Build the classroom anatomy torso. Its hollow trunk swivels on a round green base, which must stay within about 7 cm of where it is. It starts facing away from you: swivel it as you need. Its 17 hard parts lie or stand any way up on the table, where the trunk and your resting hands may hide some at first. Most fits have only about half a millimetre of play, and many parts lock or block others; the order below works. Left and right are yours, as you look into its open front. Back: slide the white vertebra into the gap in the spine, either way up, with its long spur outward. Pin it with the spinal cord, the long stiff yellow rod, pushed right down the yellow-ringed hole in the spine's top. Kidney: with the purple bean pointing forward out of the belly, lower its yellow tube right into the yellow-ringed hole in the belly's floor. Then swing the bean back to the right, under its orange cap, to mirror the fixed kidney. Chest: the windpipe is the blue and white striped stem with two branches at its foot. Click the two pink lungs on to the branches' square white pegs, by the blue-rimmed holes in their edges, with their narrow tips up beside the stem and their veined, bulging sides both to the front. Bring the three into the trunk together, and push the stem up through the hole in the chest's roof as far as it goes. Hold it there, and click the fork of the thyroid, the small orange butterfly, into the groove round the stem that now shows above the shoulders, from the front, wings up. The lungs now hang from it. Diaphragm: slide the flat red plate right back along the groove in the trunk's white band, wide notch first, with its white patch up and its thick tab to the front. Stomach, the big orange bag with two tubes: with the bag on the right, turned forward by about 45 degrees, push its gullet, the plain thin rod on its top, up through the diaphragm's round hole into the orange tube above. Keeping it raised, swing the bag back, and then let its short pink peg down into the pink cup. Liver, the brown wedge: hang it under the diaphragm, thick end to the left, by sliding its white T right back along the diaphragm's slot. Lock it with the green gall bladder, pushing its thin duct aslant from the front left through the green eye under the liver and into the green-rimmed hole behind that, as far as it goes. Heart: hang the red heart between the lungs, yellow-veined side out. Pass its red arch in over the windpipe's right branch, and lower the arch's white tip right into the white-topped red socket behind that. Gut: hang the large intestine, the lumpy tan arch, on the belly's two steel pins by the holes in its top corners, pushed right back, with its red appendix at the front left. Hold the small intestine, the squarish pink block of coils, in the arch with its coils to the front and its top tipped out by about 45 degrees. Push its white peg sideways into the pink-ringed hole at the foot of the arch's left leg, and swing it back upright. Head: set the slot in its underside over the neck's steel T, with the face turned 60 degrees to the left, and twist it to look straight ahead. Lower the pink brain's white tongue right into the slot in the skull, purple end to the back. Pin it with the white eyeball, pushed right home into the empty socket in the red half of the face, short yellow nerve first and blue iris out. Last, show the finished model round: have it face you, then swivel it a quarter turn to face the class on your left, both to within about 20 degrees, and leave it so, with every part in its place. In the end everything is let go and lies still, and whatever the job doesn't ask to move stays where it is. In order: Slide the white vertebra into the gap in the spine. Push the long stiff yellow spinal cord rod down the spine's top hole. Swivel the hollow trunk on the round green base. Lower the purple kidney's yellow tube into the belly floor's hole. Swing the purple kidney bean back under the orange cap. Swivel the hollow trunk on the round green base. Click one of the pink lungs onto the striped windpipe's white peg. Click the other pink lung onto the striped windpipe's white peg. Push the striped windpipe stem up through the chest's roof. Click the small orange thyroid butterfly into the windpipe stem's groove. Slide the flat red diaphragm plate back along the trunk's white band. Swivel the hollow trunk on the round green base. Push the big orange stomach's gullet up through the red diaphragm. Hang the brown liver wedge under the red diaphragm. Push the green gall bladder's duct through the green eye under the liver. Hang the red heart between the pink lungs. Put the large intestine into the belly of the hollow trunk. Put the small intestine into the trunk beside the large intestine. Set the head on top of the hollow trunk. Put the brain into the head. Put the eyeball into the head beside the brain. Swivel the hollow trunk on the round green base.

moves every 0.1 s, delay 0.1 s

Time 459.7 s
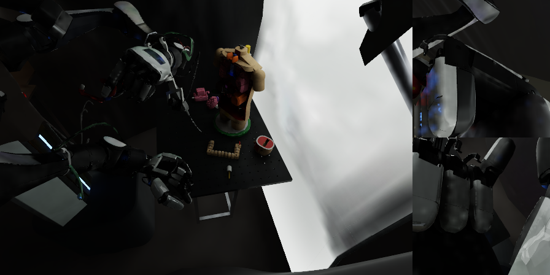C549 R480638313516562423452436439023 L444576355402500478518444419037

L500489500497503519490
L503489501497503519490
L504489501497503518490
L506489502497503518490
